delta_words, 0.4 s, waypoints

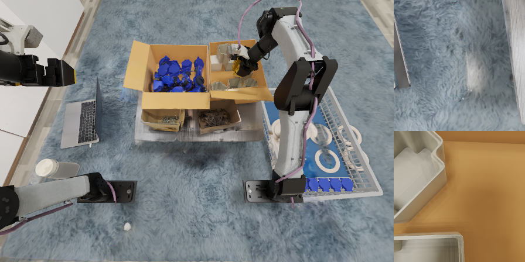R 160 514 490, -55 84 0, -6 -3 100, 22. L -389 318 285, 2 88 47, 100 -2 -2, 94. Camera 618, -1 93 38, 100 1 0

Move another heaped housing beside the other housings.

R left 5 down 43 near 1 tipnear 2 ccw 1 open 1 L right 0
